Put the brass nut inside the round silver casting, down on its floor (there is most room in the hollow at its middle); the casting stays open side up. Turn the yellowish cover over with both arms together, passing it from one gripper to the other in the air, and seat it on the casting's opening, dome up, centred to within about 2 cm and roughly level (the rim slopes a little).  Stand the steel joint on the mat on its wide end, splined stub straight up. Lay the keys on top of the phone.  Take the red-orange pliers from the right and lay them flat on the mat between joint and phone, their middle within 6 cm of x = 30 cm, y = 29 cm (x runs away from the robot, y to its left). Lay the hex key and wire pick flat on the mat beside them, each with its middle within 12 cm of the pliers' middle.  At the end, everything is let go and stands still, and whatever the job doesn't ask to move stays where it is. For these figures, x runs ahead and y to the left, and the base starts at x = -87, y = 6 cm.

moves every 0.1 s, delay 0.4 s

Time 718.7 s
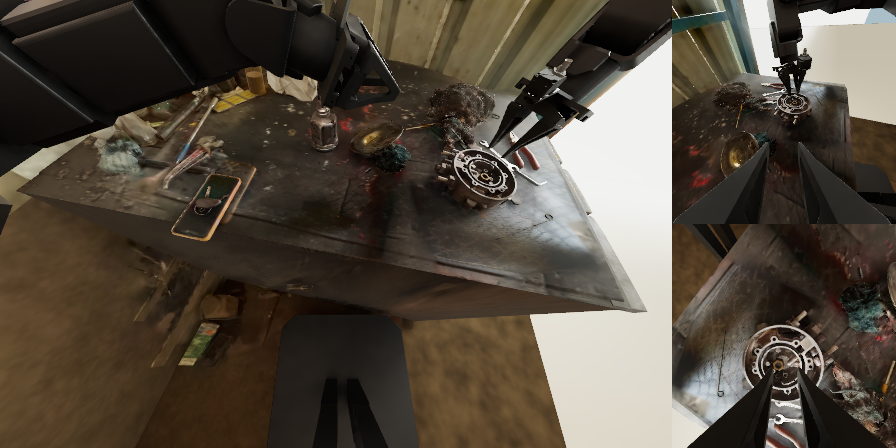C560 R577561327465593487463500593027e624488277 L521533324590542516514508401033e403515296

R495500508497518501500e501499499
R494500509497518502500e507506497
R490500508498519506500
R493504504496519505500
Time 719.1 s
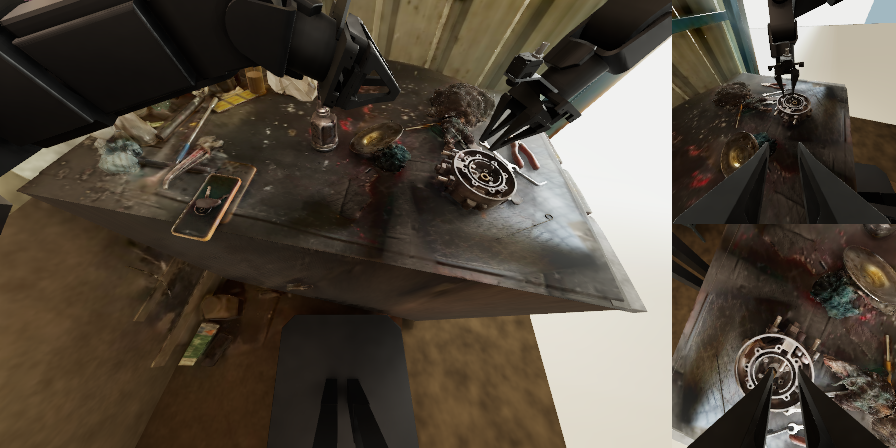C560 R574560331458590492487502599027e621482278 L521533324590542516514508401033e403515296

R491504499495517504500
R489503500496517505500
R488502498496516505500e515515491
R488503498495516505500e517519491
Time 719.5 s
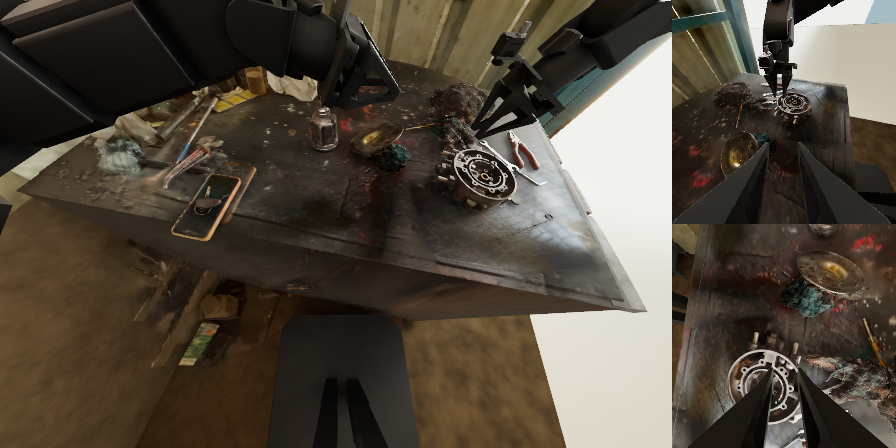C560 R570559338453588503516505599027e621482278 L521533324590542516514508401033e403515296

R484502498494516509500
R484500499493514508500
R486499499492513508500
R487502500490513508500e510522499
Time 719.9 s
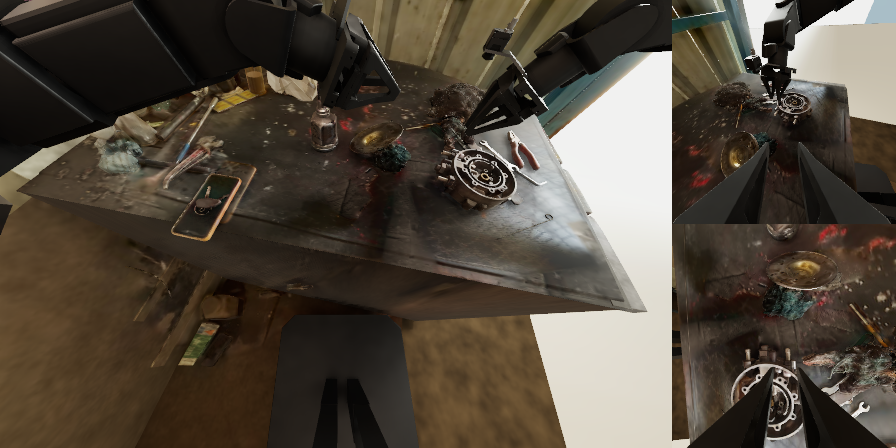C560 R567560341450585513546513588027e624485277 L521533324590542516514508401033e403515296

R487504499489512508500e512528499
R485503499490513512500
R490500501491514510500
R489498502491514509500
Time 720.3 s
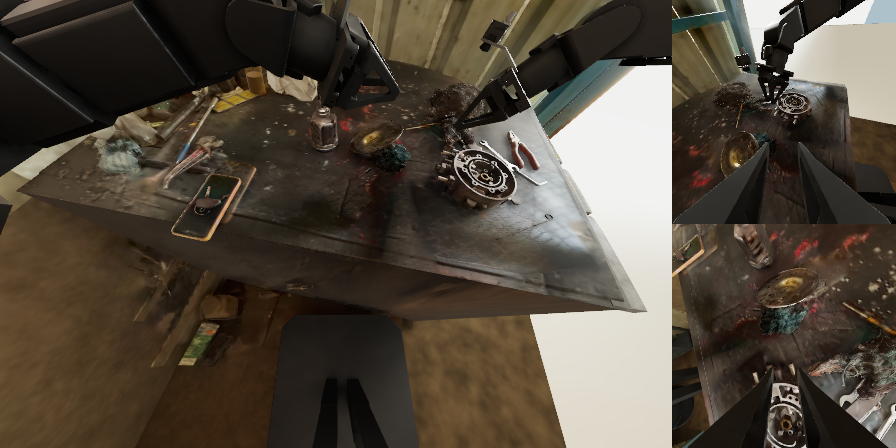C560 R563559344446583515561525575027e626489276 L521533324590542516514508401033e403515296

R488498502491513509500e507518499
R486501501491512509500e507523500
R484501499490513511500
R489498501491514509500
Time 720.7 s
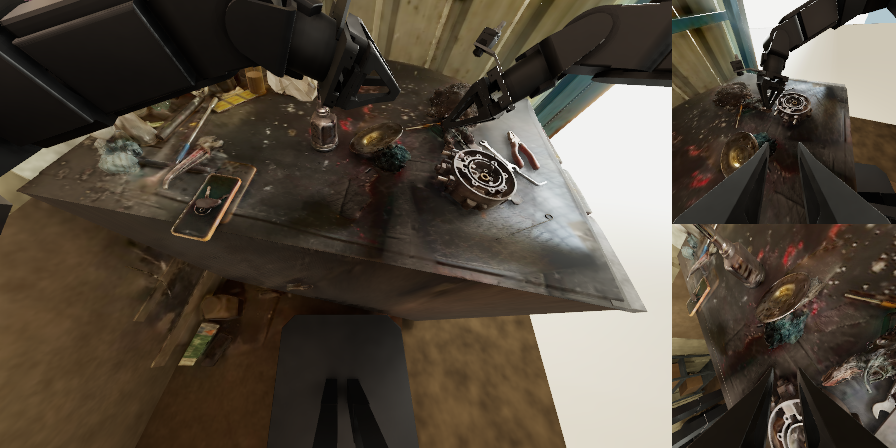C560 R559560347438576517570545555027e627496277 L521533324590542516514508401033e403515296

R488496503492513509500e507526498
R486499502491512509500e510545497
R484501499491512511500
R486498501492513510500
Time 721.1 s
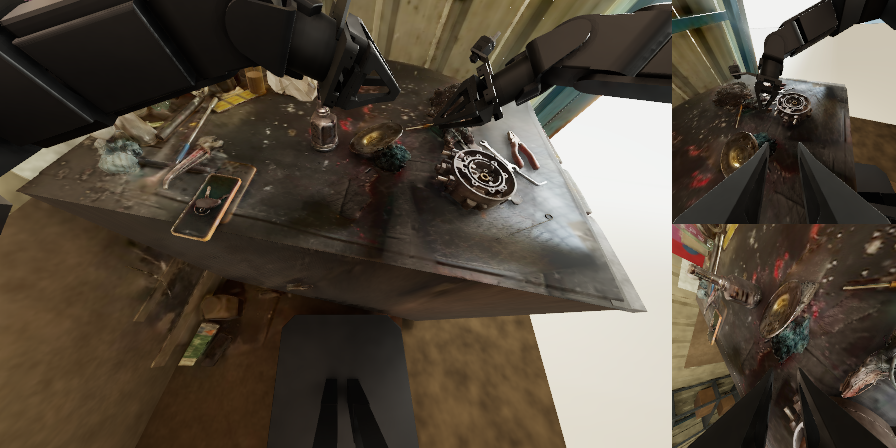C560 R555560350433571521573560531027e629503278 L521533324590542516514508401033e403515296

R486496502492513511500e500550498
R482497502493512512500e496553500
R483508498493511510500
R488507498494510508500
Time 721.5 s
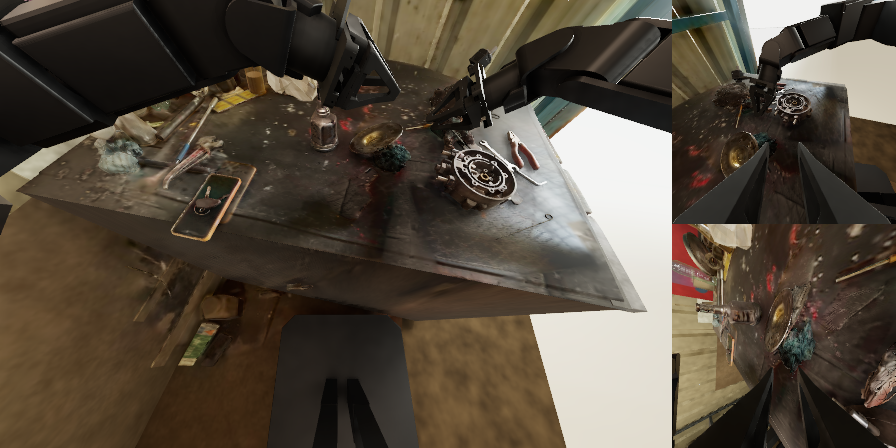C560 R553562352431568527571570505027e630518278 L521533324590542516514508401033e403515296

R492504497496508507500e494534496
R492503497497505506500
R492504496497504504500
R495502499498505504500e493524498
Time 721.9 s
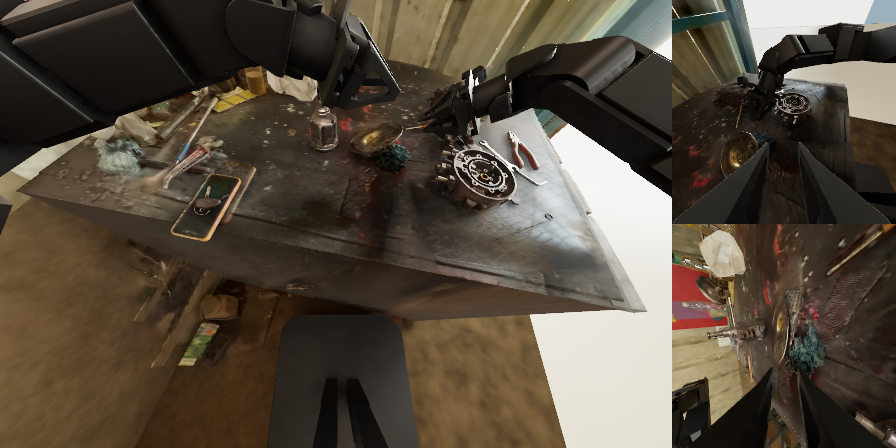C560 R550565354429562533561578483027e629534277 L521533324590542516514508401033e403515296

R493501498498504505500e492527497
R493504496498503503500
R494500497499502502500
R497496498e495513498
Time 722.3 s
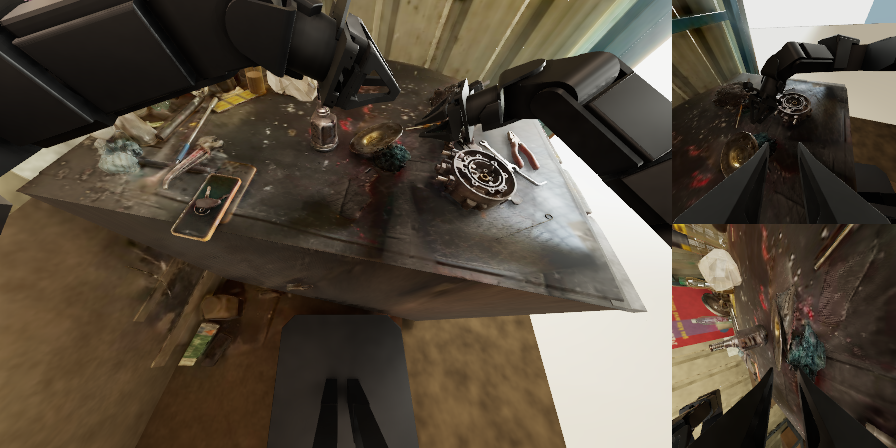C560 R549567354428560536553580473027e627543277 L521533324590542516514508401033e403515296

R497497497e496512498
R494498497
R496496496
R497495497
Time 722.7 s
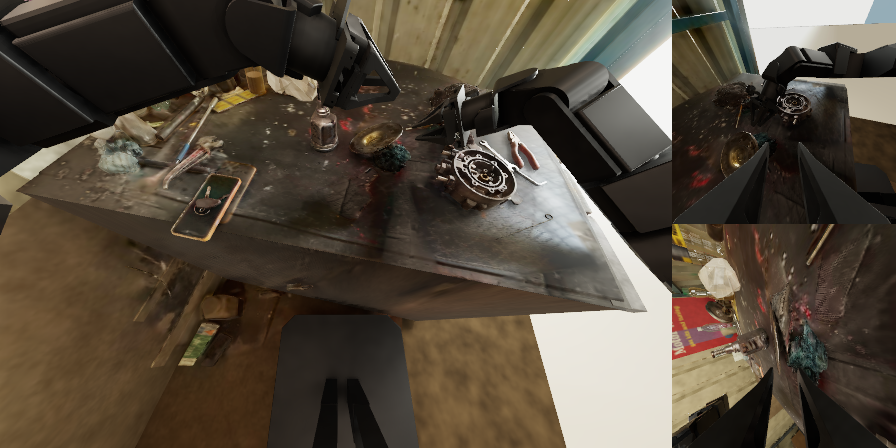C560 R548570354429559538550580468027e625550276 L521533324590542516514508401033e403515296

R497495497
R498497498
R499499498
hold
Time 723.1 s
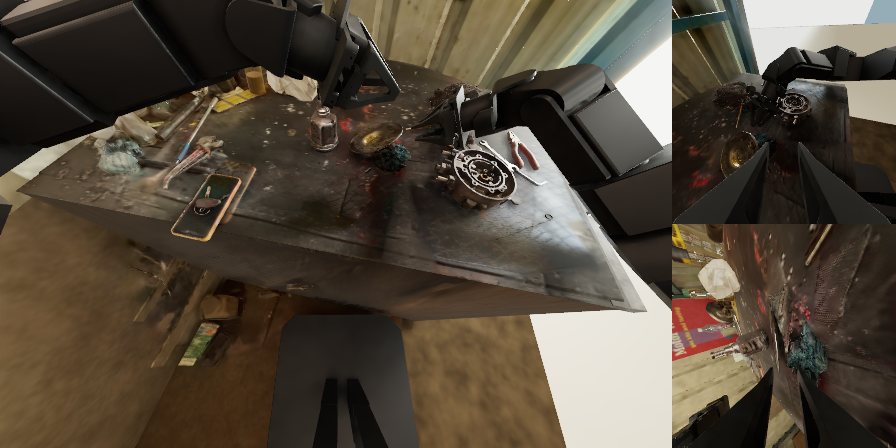C560 R547570354429559538550581468027e624552276 L521533324590542516514508401033e403515296

hold
hold
hold
R498501502
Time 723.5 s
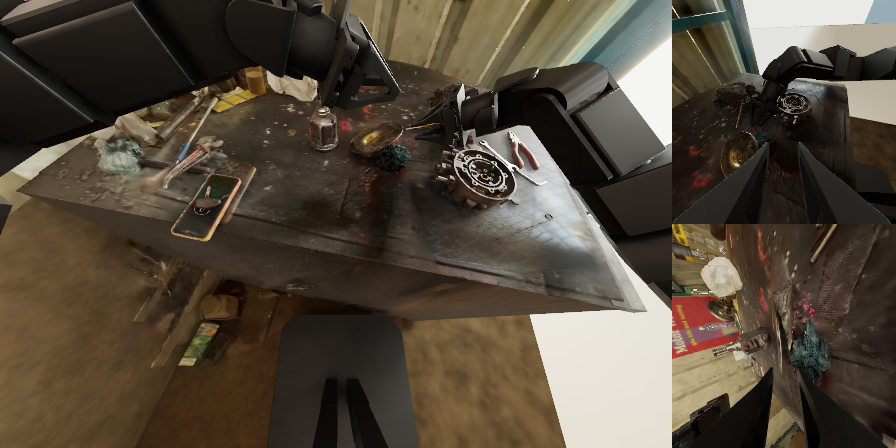C560 R547569353428559538550581469027e624552276 L521533324590542516514508401033e403515296

R495503503
R490506506e486518505
R488508507e481522507
R486506505499500503500
R494506506
R501506509
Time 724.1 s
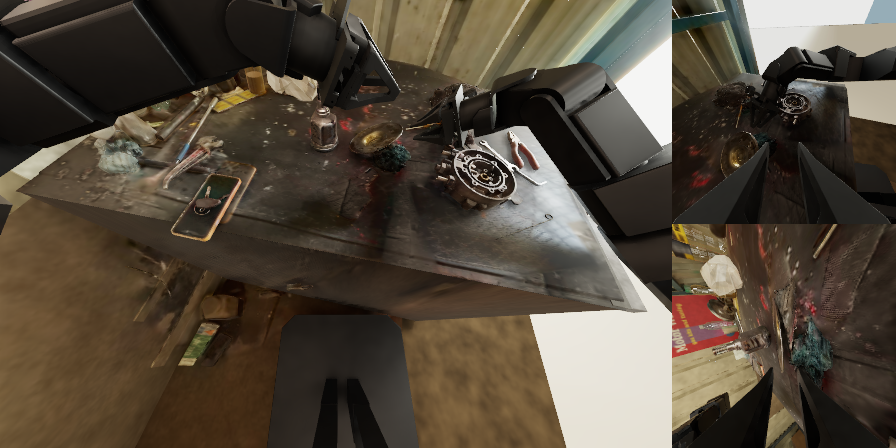C560 R546570354429560538551580470027e622554277 L521533324590542516514508401033e403515296

R500507508e486516502
R498507507e485518502
R492506504499501503500
R496507505
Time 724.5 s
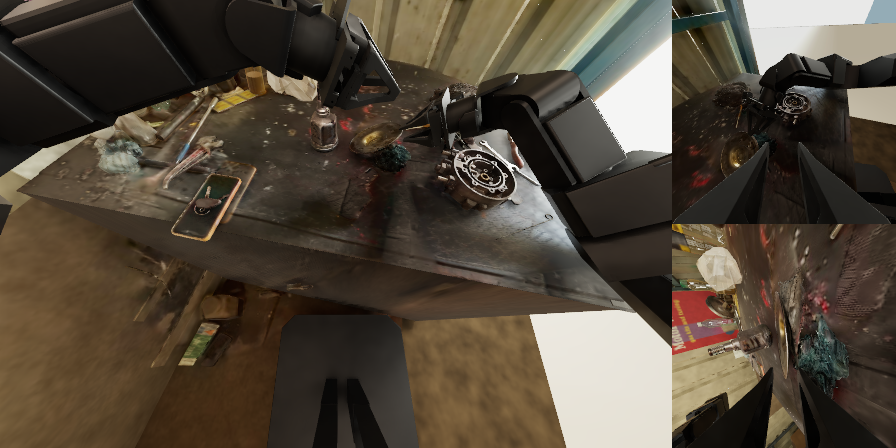C560 R541571355427558536550582470027e617559279 L521533324590542516514508401033e403515296

R500507505
R500506504
R502506504
R502505504e495504501
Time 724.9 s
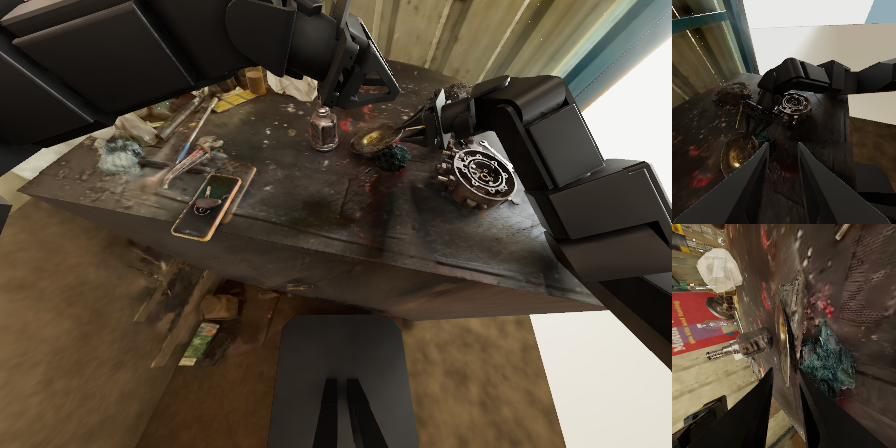C560 R539572356427557537549582471027e614563279 L521533324590542516514508401033e403515296

R502505504e495504501
R499504503
R496506500
R495505499
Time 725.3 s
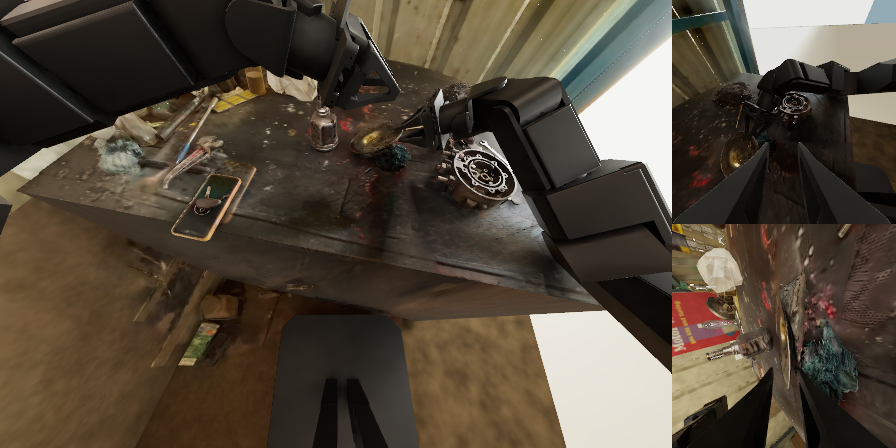C560 R539573356428558538550582471027e614564279 L521533324590542516514508401033e403515296

R495504499
R494504498
R495504498
R494503498
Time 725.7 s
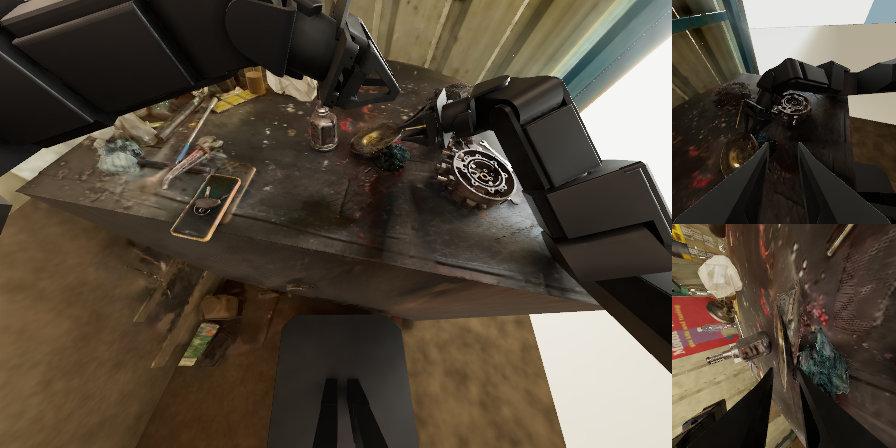C560 R540573358428558539549582470027e613564279 L521533324590542516514508401033e403515296

R495504498499499500473
R495504498499499500473
R497501500499500500486e496503501
R497500499
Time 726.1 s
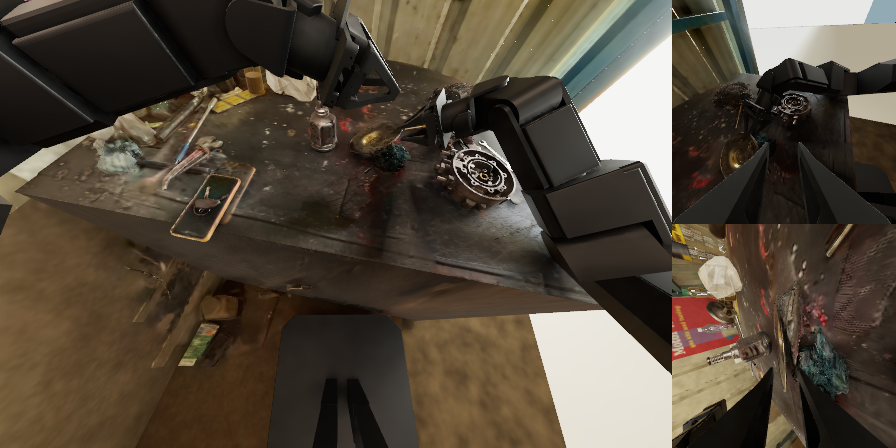C560 R540573358428558539549582470027e613564279 L521533324590542516514508401033e403515296

R496501499
R500500500 B500500500
R500500500 B500500500
R501500500
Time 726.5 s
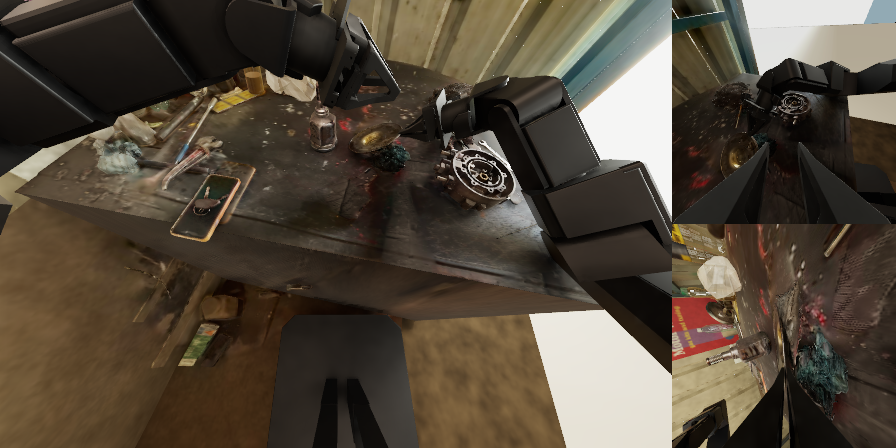C560 R540573358428558538550581469002e613564279 L521533324590542516514508401033e403515296

R501499500
R502498500
R502497501
R502496501
R503496501
R503495502
R504494502
R504494502
R504494502
R504494502
R504487502
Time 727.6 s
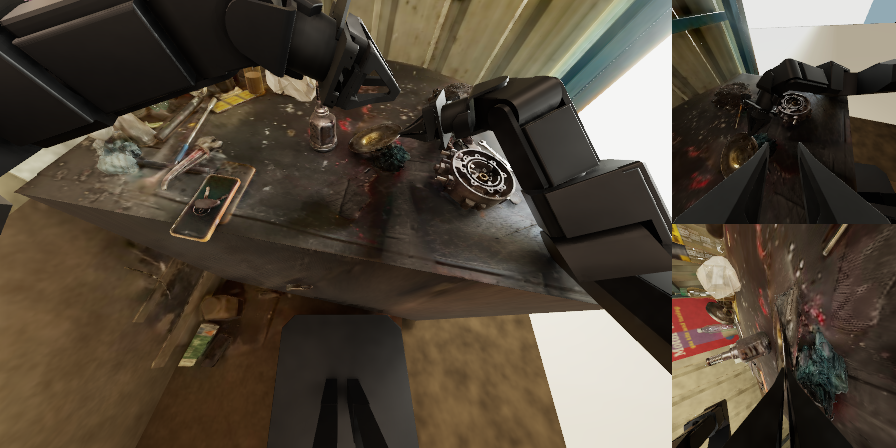C560 R540573358428558538549581469002e613564280 L521533324590542516514508401033e403515296

R504483501
R504464501503500499498
R504446501505499498498
R505438499513494497498
R507443496518491496498e514476502
R514459491518491494498e518481494
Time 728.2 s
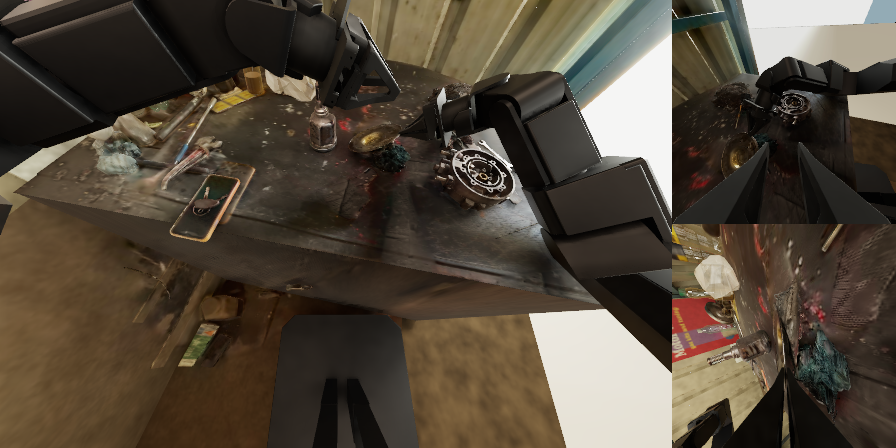C560 R541571357428560535549580464002e613561281 L521533324590542516514508401033e403515296

R515462492519490494498
R515461490519490493498
R515457492520491493498
R513460490520490493498
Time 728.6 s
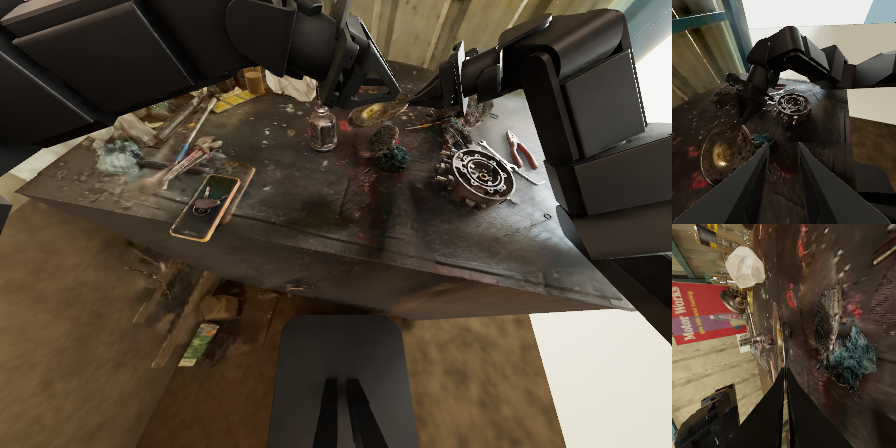C560 R540552356425555536553583485002e616554284 L521533324590542516514508401033e403515296

R513467489519490493498
R516478488519490493498
R517485487519491494498
R518492485518491494498e515502480
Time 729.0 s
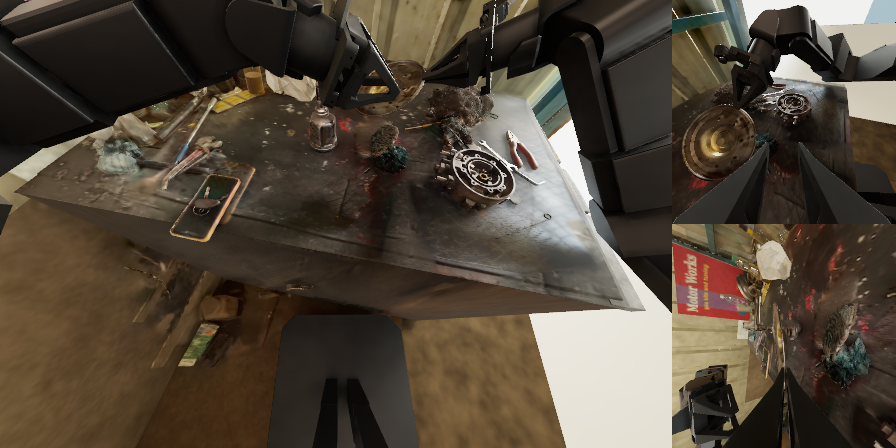C560 R542537352421550535558580517002e622548281 L521533324590542516514508401033e403515296

R517497484517490493498
R517495485517491494498
R519493486518492494498
R520492486518492495498
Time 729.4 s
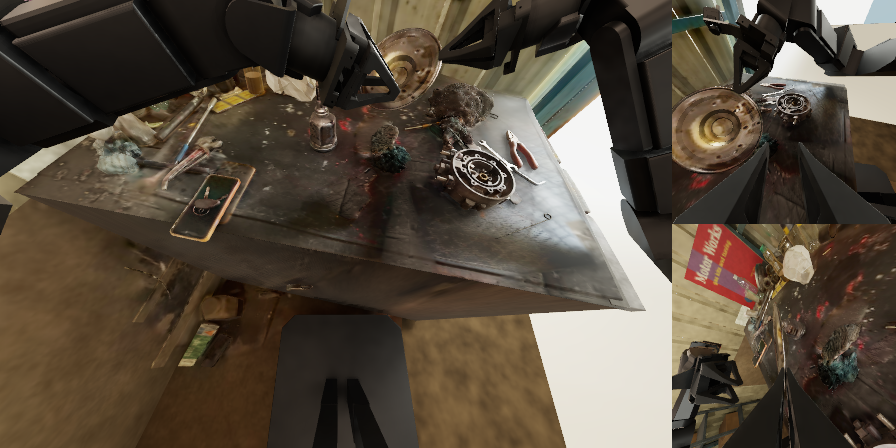C560 R545533348418547534558570543002e626546277 L521533324590542516514508401033e403515296

R519494487517491494498
R519495488517492494498
R521494490517493495498
R523495491516493495498
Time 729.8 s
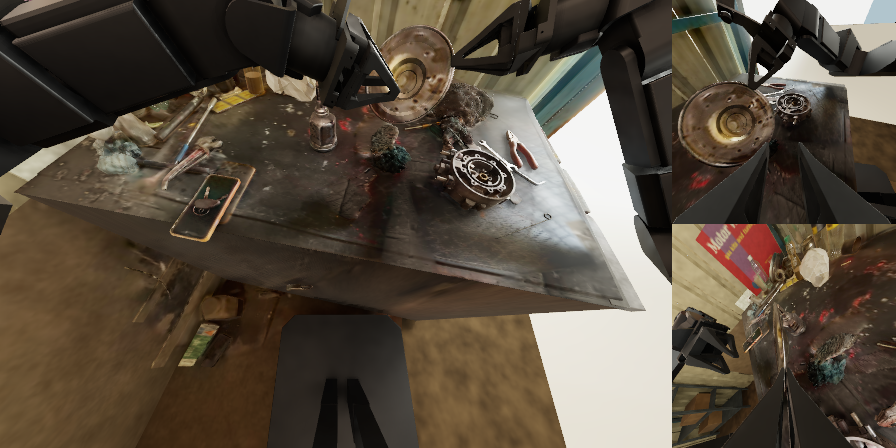C560 R548532342415543530551554567002e629548271 L521533324590542516514508401033e403515296

R522495492516493495498e512489486
R521494492517493495498e512487487
R521497491515493494498
R515498496509497496498
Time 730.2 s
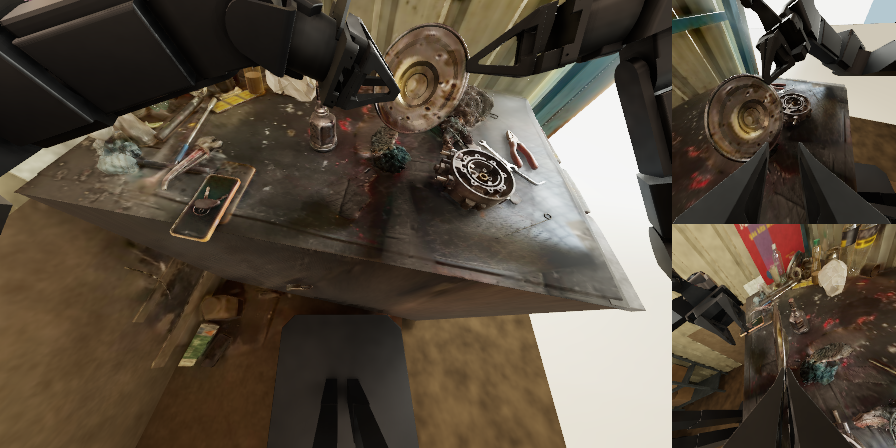C560 R552531335412541525539530587002e632548266 L521533324590542516514508401033e403515296

R513498497507498496498
R514497495509497496498
R515495496509498496498
R515495497508499497498e509487491
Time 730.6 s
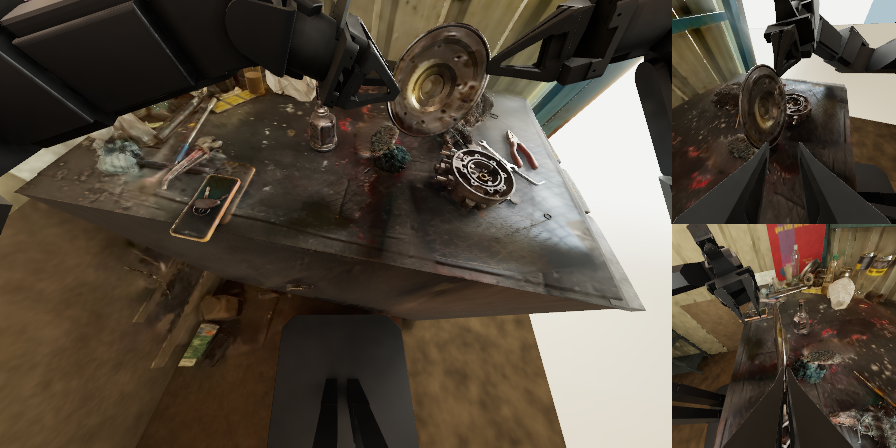C560 R555530332411541522530514595002e634547264 L521533324590542516514508401033e403515296

R514496497508498497498e509486491
R515498496508498495498
R512496497508498496498
R510494499505500498498
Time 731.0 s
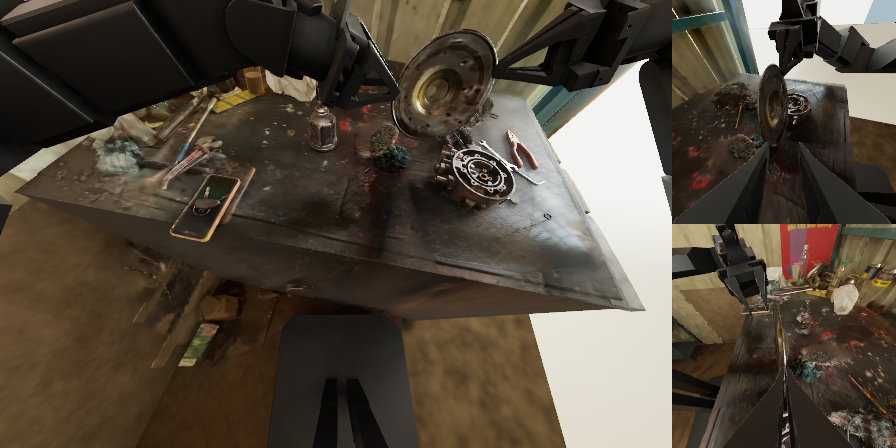C560 R557529329410540520523502597002e635546263 L521533324590542516514508401033e403515296

R509495501502502498498
R508495501502502498498
R507495501502502498498
R508494501502502498498
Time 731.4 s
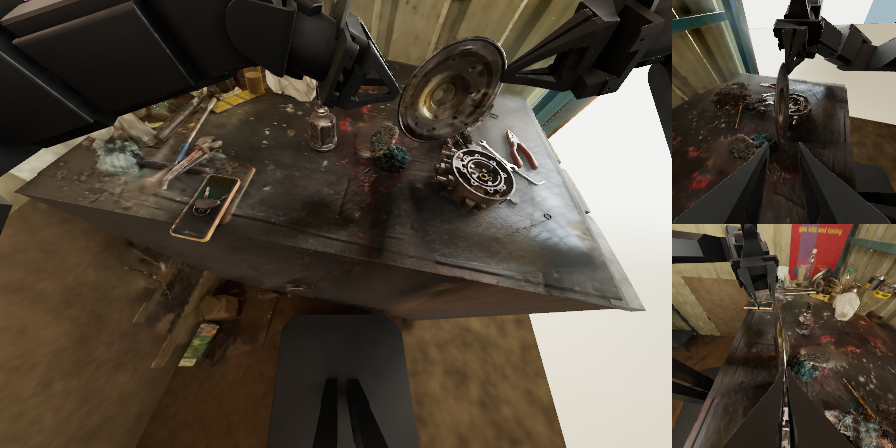C560 R559530328411541518517494598002e636545262 L521533324590542516514508401033e403515296

R508495501502502498498
R506496501
R503499500
hold
hold
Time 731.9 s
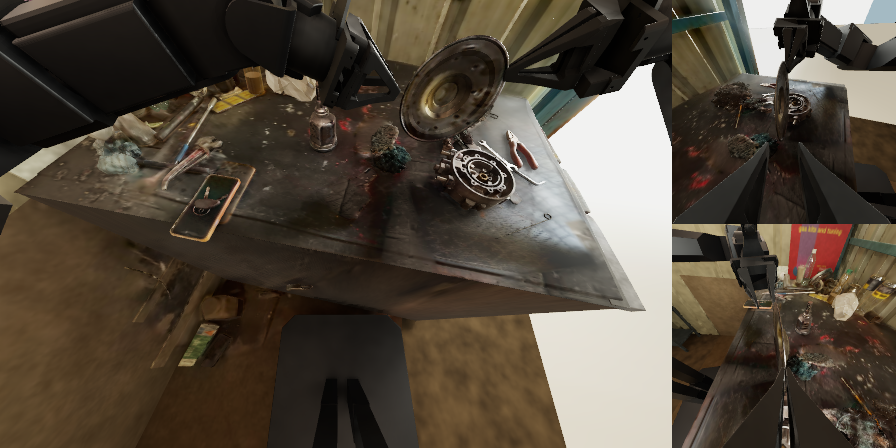C560 R560529328411542519518493598002e636544262 L521533324590542516514508401033e403515296

hold
hold
hold
hold
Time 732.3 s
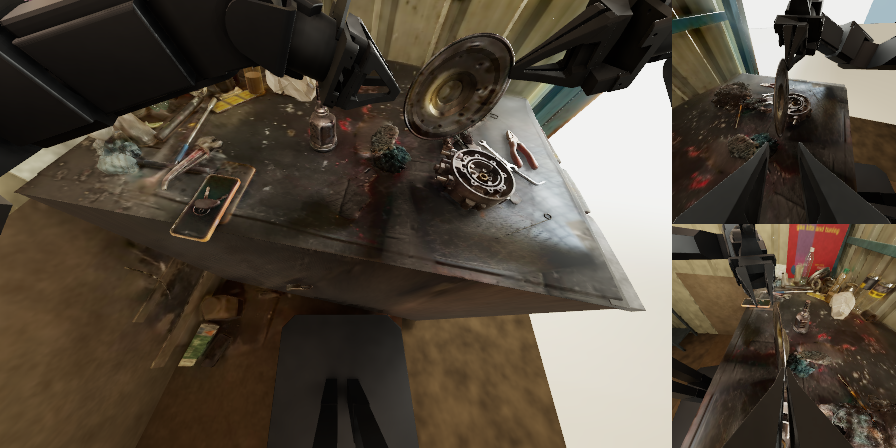C560 R561529328412542520519493598002e637543261 L521533324590542516514508401033e404515297

L503498502
L507497504499500500500
L514494507
L517492510499500500500
L514492510
L511496509
L509498507
L509500505499500500500
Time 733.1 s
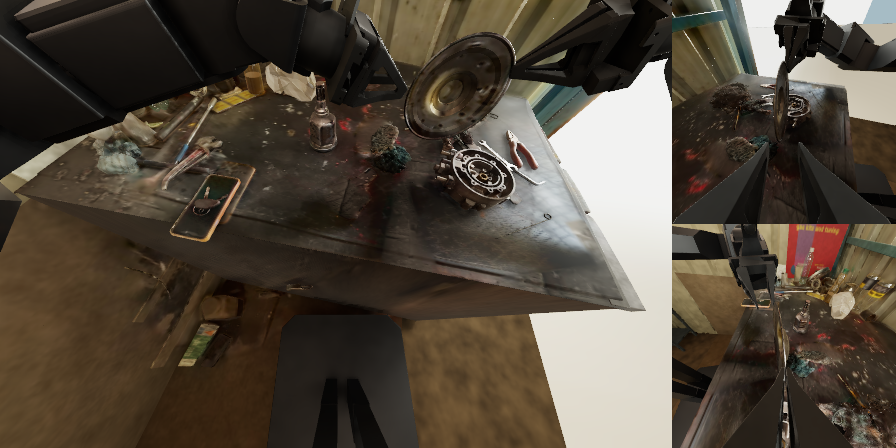C560 R561529328412542520519493598002e637543261 L525532325590542514513506401033e407515298

L509500504
L506499505
L506500504
L506502504
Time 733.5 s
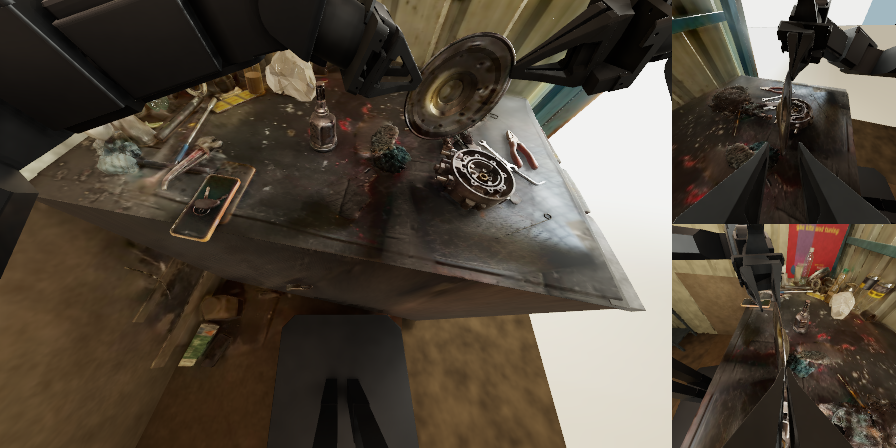C560 R561529328412542520519493598002e637543261 L529531327590542514513506401033e411514301

L506502503
L503503502
L501503502
L500503503
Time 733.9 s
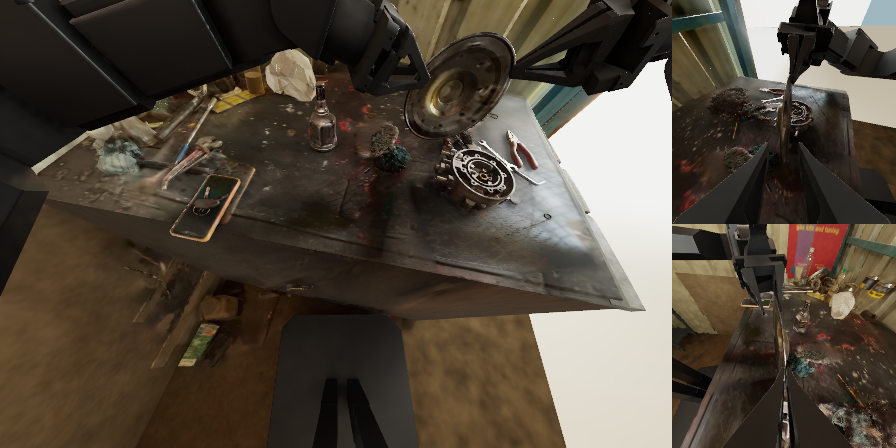C560 R561529328412542520519493598002e637543261 L532531328590542514513505401033e413514302

L500503503
L500503503
L500502502
hold
hold
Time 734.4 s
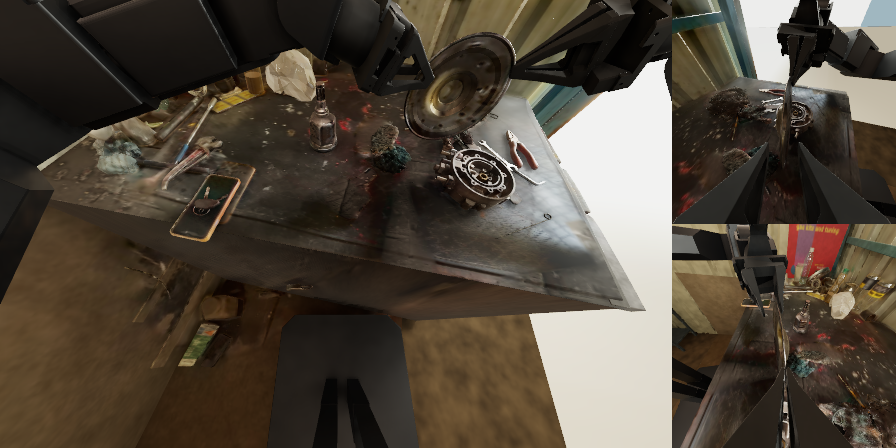C560 R561529328412542520519493598002e637543261 L532531328590542514513505401033e414514303

hold
L500500500500500500467
L500500500500500500467
L500500500500500500481
hold
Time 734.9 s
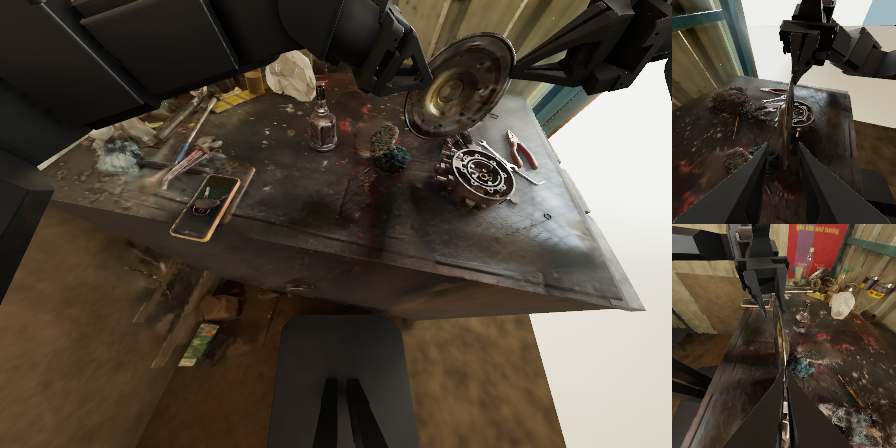C560 R561529328412542520519493598002e637543261 L532531329589542514513505401033e414514303

hold
hold
hold
hold
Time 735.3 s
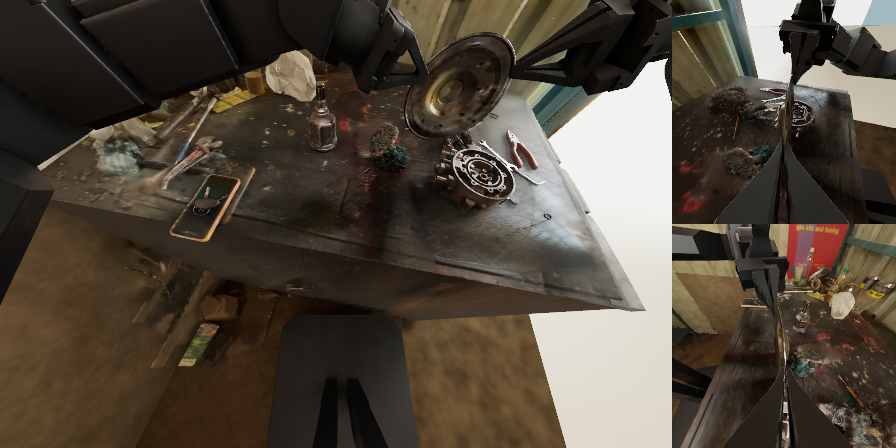C560 R561529328412542520519493598002e637543261 L532531329589542514513505401003e414514303

hold
hold
R500500500500500500528
R499500500500500500528
R500500500500500500522
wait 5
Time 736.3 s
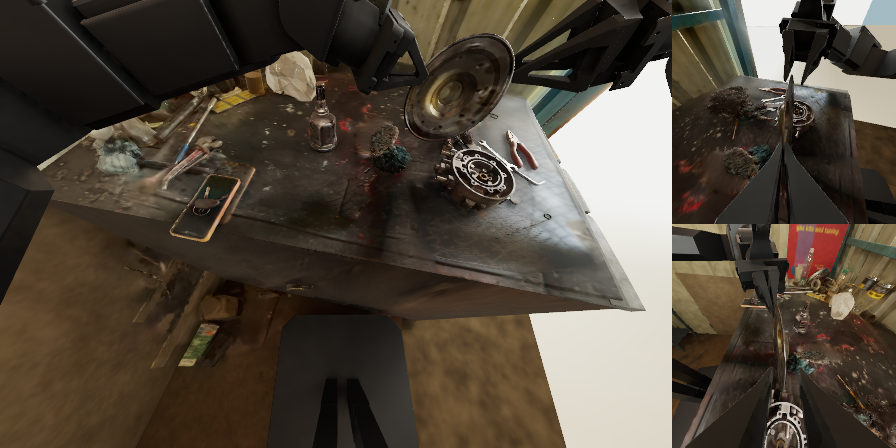C560 R561529328412542520519493598029e637543261 L532532329589543514513505401003e414514303

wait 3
R503499499
R507497499
R520491496
R532485495
R534485498
R535491504497507499526e513475482 L502501499502500500497
R537497507495509498526e512475481 L504502498504500501497
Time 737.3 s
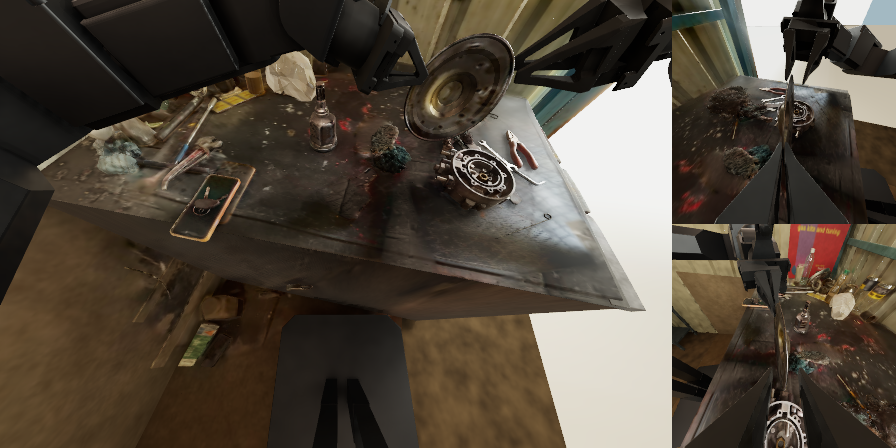C560 R563528326411542518517492598029e638541259 L532532329589543514513505401003e414514303

R532500506495508497516 L504502496504501501497
R525507512493511497500 L509505493508503502497
R522515518491514496500 L514507491514503503497
R525521520490517494500 L519509486517504503497
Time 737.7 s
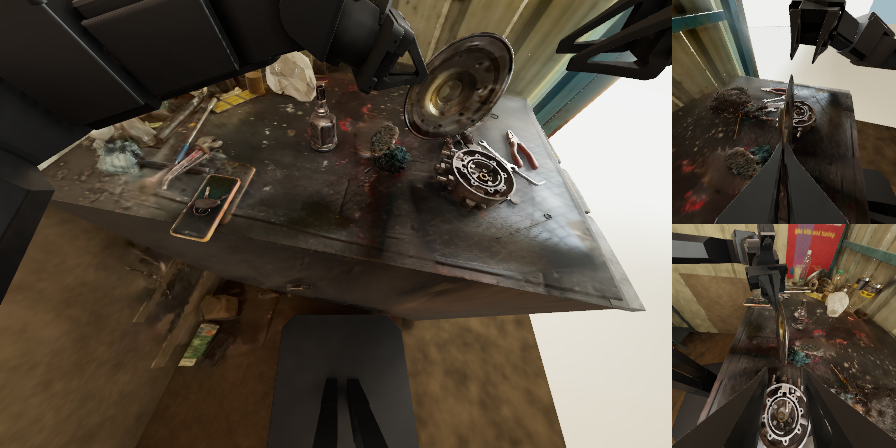C560 R578524326414545524524494597054e642534253 L533532330589542517514508401003e415514304

R527521520489518495500e504489492 L520508483519506504497
R526522519489517495500e503489494 L519508483518506504497
R527524520488517494500 L519507485519504504497e517502507
R526517520490517494500 L519506485520504504497e518503507
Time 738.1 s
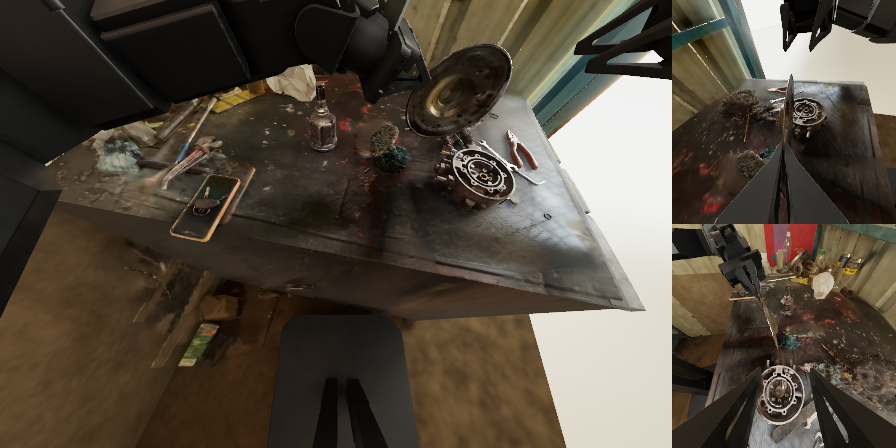C560 R585527332421552534540501592055e644530250 L537535330588542523513526404003e418514305

R526518519490517494500 L520509483518505503497
R524519519490517495500 L519513484517505504497
R524519520490517495500 L519514485517505505497
R523519520490516495500 L519513485518505505497
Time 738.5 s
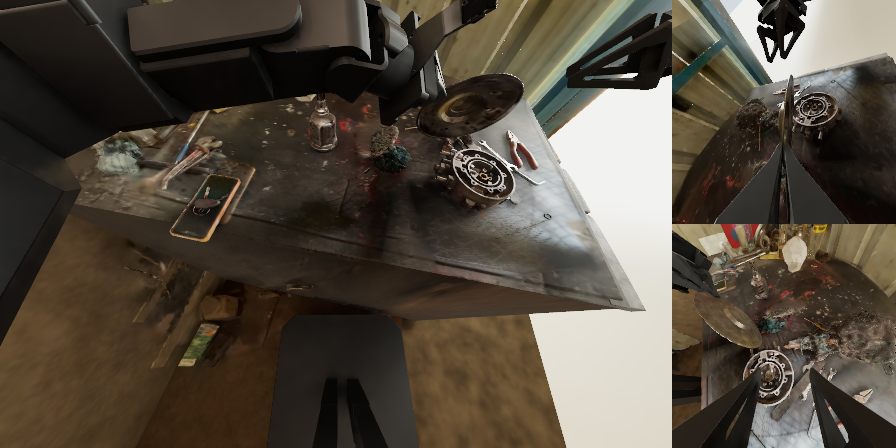C560 R595537339435564542561511578055e645528248 L543537328586539532507554416003e425514308

R521519521490515496500e496494515 L519511485518504504497
R519521522489515496500e495494517 L518511485518504504497
R522521521489517494500 L519512485518505504497
R520521521490517496500 L518512486518504504497e523507505
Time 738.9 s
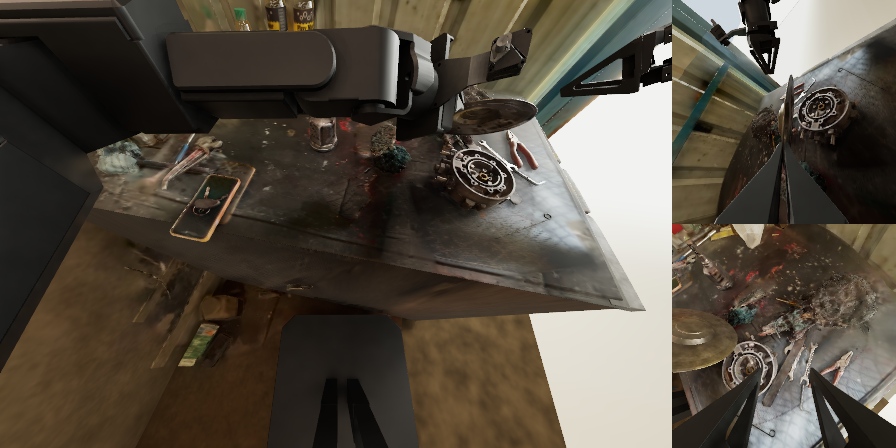C560 R606544346453575546580514558055e644527250 L551542325585535539500575434003e433515311

R518522521490515496500 L518511488518503504497e523507504
R520521522489516495500 L518513490517503504497
R520520522489516496500e488492527 L518517492517503505497
R516523519490516496500e488491525 L516520497518502504497
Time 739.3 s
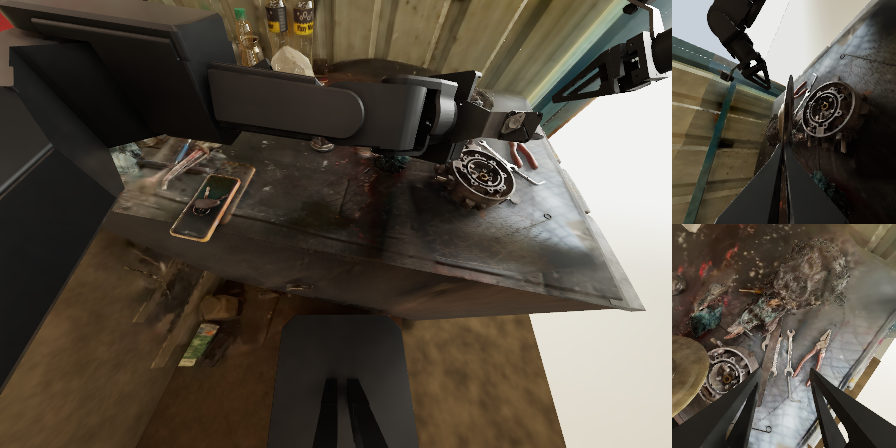C560 R615552353470585544592514536055e642525256 L558545321585528544492591458003e442515313

R518526515490517495500 L516522500518502504497
R509530509490514495500 L512527501514501504497
R501529506491512496500 L509525502510501503497
R498524503494508497500 L506521502507500502497e508517500
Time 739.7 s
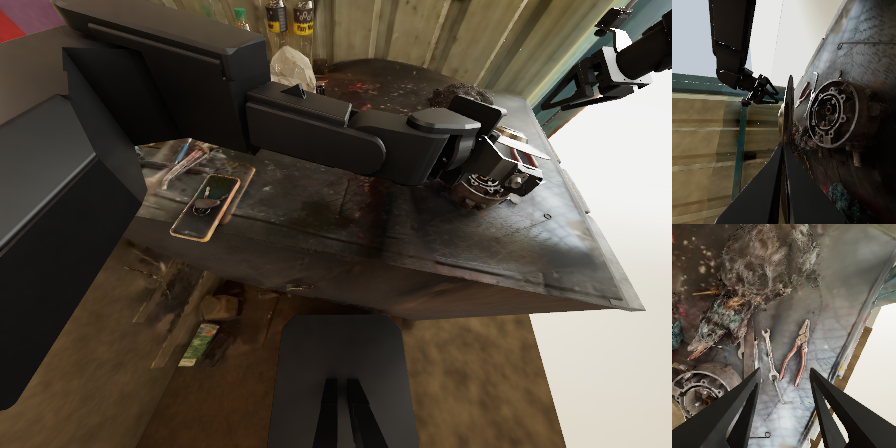C560 R625561361488593535599509508055e638525266 L566549318587517547486598489003e452517314

R497521502495506498500e493495511 L503516503504500501497e504516500
R499519501495506498500e494493510 L502514501501500500497
R500515500495505498500 L501509501
R499508503498504499500 L501509500
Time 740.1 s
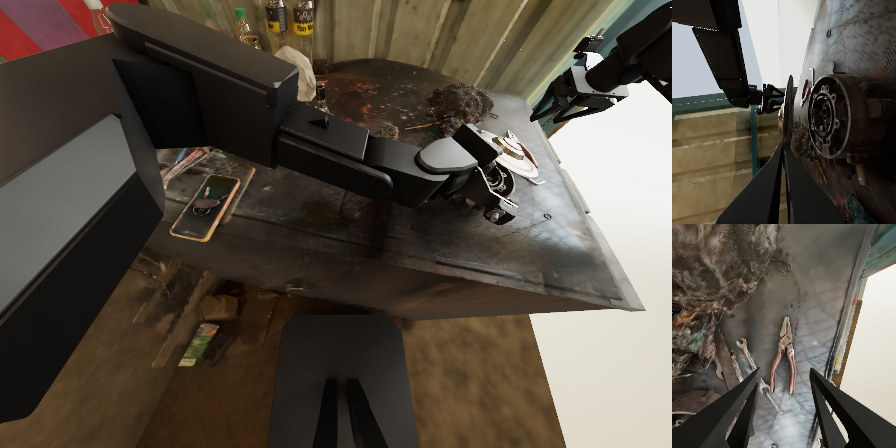C560 R627569363498596528600504493055e635525271 L569557318587514548482598504003e458520314

R498505503 L501508498
R497505502499501499500 L501507499
R498507502498502499500e496492507 L501507498
R496507502e496490507 L501508499
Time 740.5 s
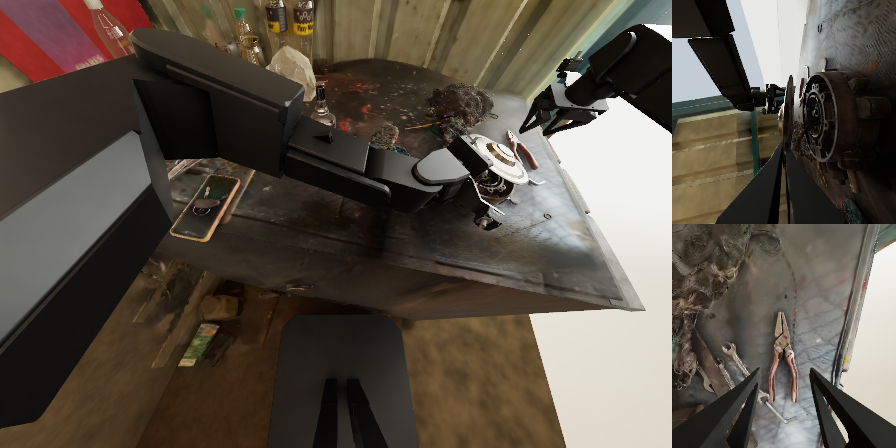C560 R627575362502598522599502485055e634524273 L569561319587513548482598505003e459523314

R498502502 L501508498
R499500502 L500507499
R499501502 L500504499
R499501502 L500503499
